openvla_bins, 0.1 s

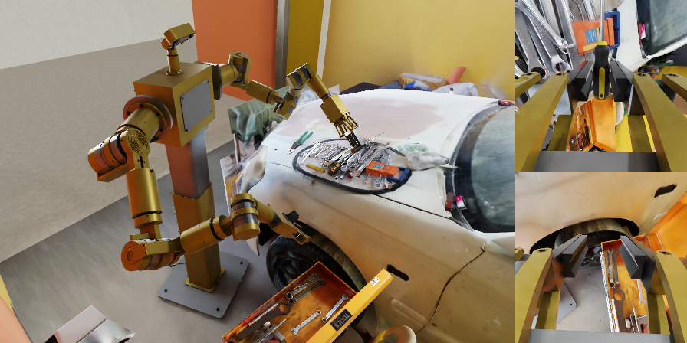R 160 219 1095, 54 37 76, 49 59 -64, 43. L 419 -116 1297, 55 84 -5, 36 -29 -89, 21. Camera 787, 0 -83 -56

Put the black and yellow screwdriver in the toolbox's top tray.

134 107 131 136 130 130 126 122 129 125 123 145 129 30
